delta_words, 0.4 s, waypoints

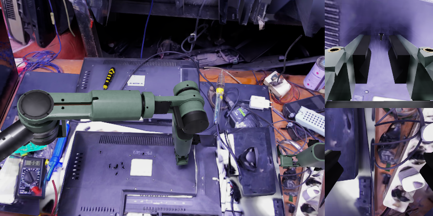R 403 844 366, 1 97 24, 100 1 -8, 75. L 52 872 413, 0 100 0, 13 0 -99, 19. Camera 967, 0 83 56, 100 0 0

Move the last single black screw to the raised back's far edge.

R right 3 up 1 away 1 L right 1 down 4 near 1 tipaway 0 close 5
